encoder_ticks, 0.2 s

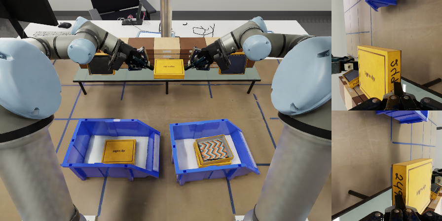R joints 84 -63 88 -106 -36 -192, 656 -93 233, -1 81 -59, 0 59 81, 0. L joints -87 -117 -88 -69 37 185, 657 62 233, 0 -81 -59, -1 59 -81, 0. Camera 0 0 759, 62 0 -78, 0 -100 0
2998,1330,3045,846,1635,-133,0,1056,713,1046,1266,2467,4158,0

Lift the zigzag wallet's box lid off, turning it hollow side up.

2970,1356,3068,912,1759,-246,0,1085,689,1011,1233,2335,4254,0
